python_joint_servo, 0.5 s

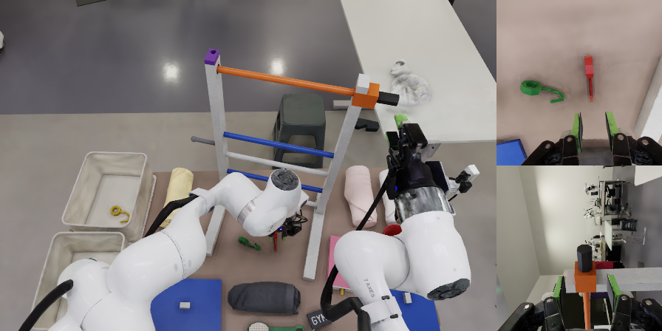R joints -12 -43 25 -137 49 188 58, 506 -327 604, 100 1 0, 0 -1 -100, 55. L joints -35 29 -16 -85 8 113 -50, 471 -104 102, -1 0 -100, -2 -100 0, 32. Camera 3 -10 1233, 55 0 -84, -1 -100 0
right.servo_j([-0.216, -0.750, 0.436, -2.387, 0.855, 3.280, 1.010])
right.gripper.move(0.055)
left.servo_j([-0.602, 0.509, -0.274, -1.483, 0.139, 1.975, -0.873])
left.gripper.move(0.032)

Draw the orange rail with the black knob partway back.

right.servo_j([-0.215, -0.581, 0.437, -2.273, 0.833, 3.345, 0.992])
right.gripper.move(0.056)
